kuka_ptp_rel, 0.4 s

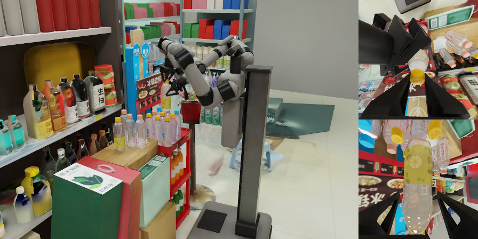R joints -106 58 -105 -128 -79 0 -22, 400 -16 344, 72 45 -53, -53 85 0, 84. L joints 28 161 92 -97 35 -57 -73, 402 -18 422, 24 -7 -97, 32 95 1, 30. Camera -345 1682 846, 34 -88 -34, -93 -36 0

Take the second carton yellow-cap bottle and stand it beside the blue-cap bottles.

R: PTP_REL {A1 0.11, A2 -0.08, A3 0.13, A4 0.20, A5 -0.15, A6 0.03, A7 0.15}
R: GRIP(46.4)
L: PTP_REL {A1 0.01, A2 -0.02, A3 -0.08, A4 -0.03, A5 0.02, A6 0.06, A7 0.03}
L: GRIP(17.9)
